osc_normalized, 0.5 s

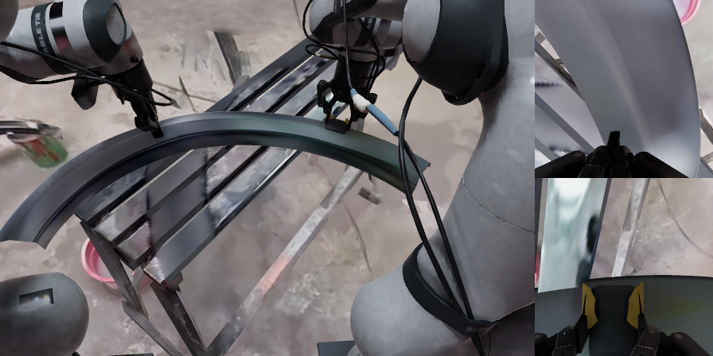R 544 -272 970, -17 8 -98, -43 -90 0, 52. L 474 151 1016, -4 -19 -98, 99 12 -7, 0. Camera -132 -25 1602, 62 -7 -78, -7 -100 4

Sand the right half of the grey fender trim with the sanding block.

[-0.151, -0.312, -0.010, -0.018, -0.050, -0.167, 0.76, 0.001, 0.002, 0.000, 0.000, 0.000, 0.000, 1.00]
